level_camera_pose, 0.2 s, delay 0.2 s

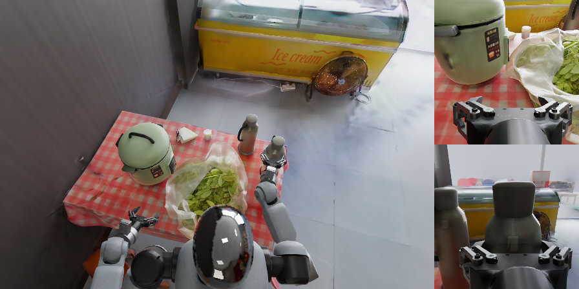R 312 1138 729, 33 22 92, 94 -2 -33, 94. L -333 1213 431, 22 59 78, 96 0 -27, 102. Camera 1384, 0 83 56, 100 0 0
R578785432533522592594498467094 L417803358522559578596500473102

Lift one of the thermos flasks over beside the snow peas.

R574764431524518595597499475053 L417803358521558578596500474102
